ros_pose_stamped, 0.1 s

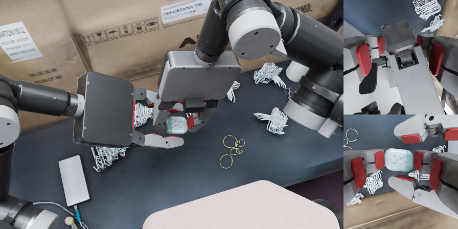R 348 -55 177, -7 23 -97, 17 96 21, 55. L 348 -56 188, -10 -74 -67, 93 -31 20, 70. Camera 82 36 897, 38 -11 -92, -29 -96 0
right_pose: {position: {x: 0.3481, y: -0.0553, z: 0.1769}, orientation: {x: -0.079, y: -0.990, z: -0.110, w: 0.046}}
right_gripper: {position: 0.0553}
left_pose: {position: {x: 0.3480, y: -0.0560, z: 0.1877}, orientation: {x: 0.764, y: 0.500, z: -0.268, w: 0.306}}
left_gripper: {position: 0.0704}

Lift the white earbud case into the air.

right_pose: {position: {x: 0.3462, y: -0.0536, z: 0.1772}, orientation: {x: -0.076, y: -0.990, z: -0.111, w: 0.047}}
right_gripper: {position: 0.0547}
left_pose: {position: {x: 0.3487, y: -0.0542, z: 0.1836}, orientation: {x: 0.767, y: 0.500, z: -0.266, w: 0.302}}
left_gripper: {position: 0.0643}
